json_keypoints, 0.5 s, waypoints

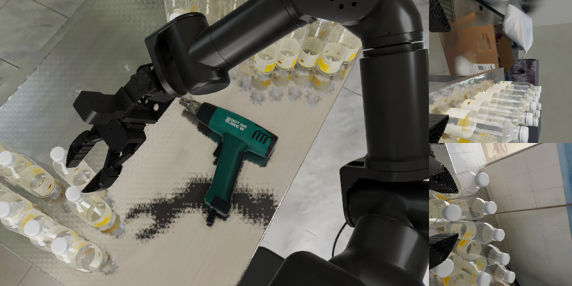R 513 -53 262, 32 76 -57, 92 -39 0, 57. L 373 220 129, 95 -15 -27, -16 -99 1, 105. Camera 166 24 1007, 19 -33 -92, -86 -50 0
{"right": {"points": [474.2, -144.2, 331.0, 477.5, -38.6, 262.4, 548.1, -68.4, 262.6]}, "left": {"points": [259.2, 238.3, 161.4, 363.7, 158.2, 130.1, 383.1, 281.8, 128.6]}}

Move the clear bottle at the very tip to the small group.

{"right": {"points": [469.0, -156.6, 344.7, 471.7, -50.9, 275.8, 543.5, -81.4, 276.1]}}
